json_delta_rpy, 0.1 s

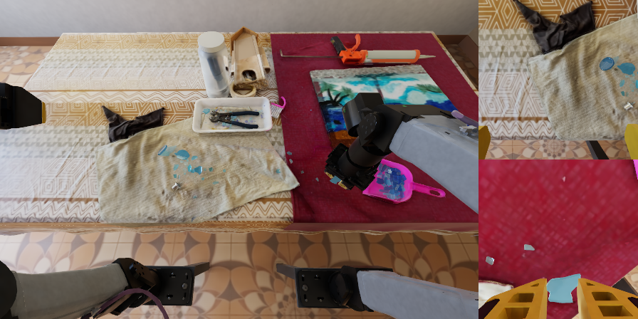R 252 -246 77, 2 -10 -100, -73 -68 5, 17. L 276 400 304, 46 1 -89, 1 -100 -1, 93. Camera 69 8 552, 45 1 -89, 1 -100 -1

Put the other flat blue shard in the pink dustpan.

{"right": {"position": {"x": -0.8, "y": -26.4, "z": -0.9}, "rotation": {"roll": 0.1, "pitch": -0.2, "yaw": 0.0}, "grip": 0.12}}
